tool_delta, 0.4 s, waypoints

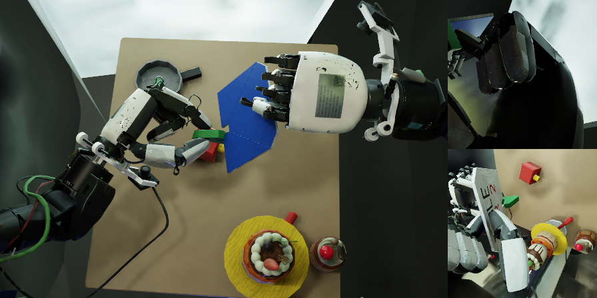R 72 612 263, -56 79 -23, 81 58 4, 4, tips 44 87 62, 44 58 68, 22 75 5, 35 74 -9, 46 75 -28. L -8 690 248, 90 -40 -16, 11 -14 98, 10, tips 40 -92 69, 38 -54 71, 22 -73 14, 36 -74 -2, 50 -73 -16. Camera 870, 3 95 31, 100 -3 0

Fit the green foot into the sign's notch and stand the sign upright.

R500499500500500499496t500501500i500500500 L494504509501500500490t500500500
